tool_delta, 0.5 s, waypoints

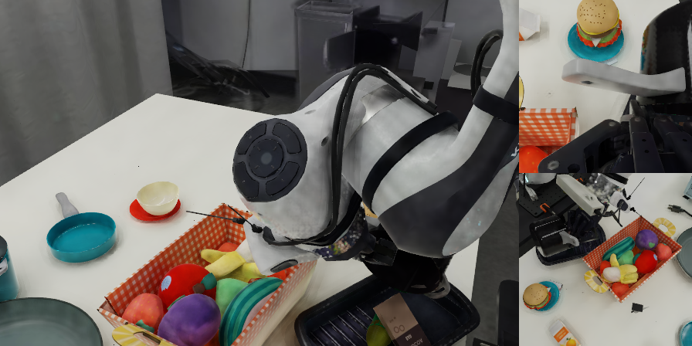R 137 450 538, 38 73 56, 84 -3 -53, 6. Camera 556, 0 52 86, 100 0 0

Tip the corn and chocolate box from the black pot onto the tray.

R565486468501444498494
